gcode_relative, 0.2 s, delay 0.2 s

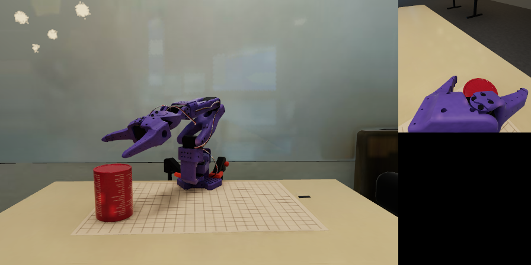R 195 -115 123, 80 -45 -40, -49 -87 0, 92. Camera 657 56 213, -99 -8 -12, -8 100 0

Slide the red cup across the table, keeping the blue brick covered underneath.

G91 G1 X0.4 Y0.0 Z-1.4 A0.0 B0.0 C0.0 S92.5
